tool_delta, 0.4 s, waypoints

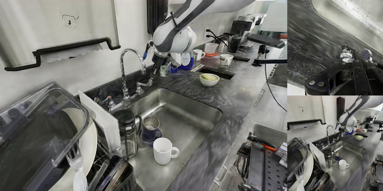R 30 351 712, -32 94 13, -20 7 -98, 0. Camera 446, -2 54 84, 100 4 0

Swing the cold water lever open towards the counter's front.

R499512499501500500499
